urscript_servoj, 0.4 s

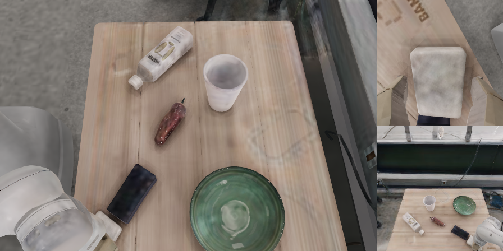R joints -49 45 62 109 -50 56 -17, 316 -275 28, 1 0 -100, -83 56 -1, 101. Camera 505 -377 731, 4 45 -89, 100 -7 0
servoj([-0.8589, 0.7769, 1.0892, 1.9088, -0.8640, 0.9763, -0.2971])
rq_move(94)

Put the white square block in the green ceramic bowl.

servoj([-0.8424, 0.8041, 1.0761, 1.9061, -0.8845, 0.9750, -0.2831])
rq_move(160)
